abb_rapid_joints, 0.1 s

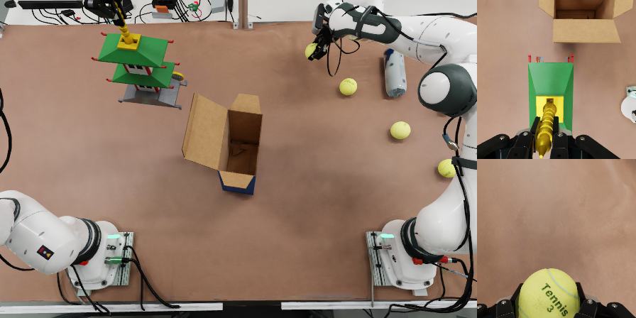R joints -1 54 21 -72 5 134 -70, 757 -278 76, 8 37 -93, 98 -22 0, 62. L joints -35 -5 2 -78 1 73 66, 416 280 584, 0 1 -100, -99 14 0, 19. Camera -81 21 1039, 35 1 -94, 0 -100 -1
T_ROB_R: MoveAbsJ [-0.6,54.0,20.6,-72.2,4.9,133.7,-70.1], vmax, fine, tool0;
T_ROB_R: g_MoveTo 62.4;
T_ROB_L: MoveAbsJ [-34.6,-4.6,1.9,-78.2,1.1,73.2,65.8], vmax, fine, tool0;
T_ROB_L: g_MoveTo 18.8;

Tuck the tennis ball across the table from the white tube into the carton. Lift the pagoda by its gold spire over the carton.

T_ROB_R: g_MoveTo 22.9;
T_ROB_L: MoveAbsJ [-35.8,-3.8,0.7,-72.6,0.9,69.1,72.4], vmax, fine, tool0;
T_ROB_L: g_MoveTo 0.0;
